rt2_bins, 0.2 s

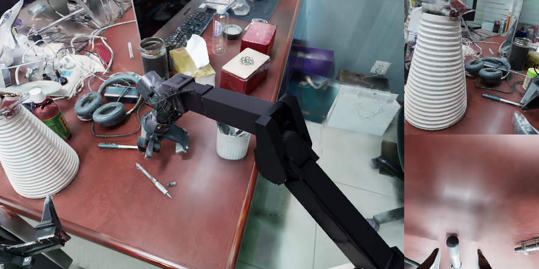R 458 86 20, 13 48 -87, -96 27 1, 28. L 243 286 168, 100 -4 -2, -4 -99 11, 88. Camera -32 36 606, 64 -15 -76, -23 -97 0

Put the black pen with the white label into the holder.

0 129 129 125 128 128 128 173 128 128 128 128 128 128 0
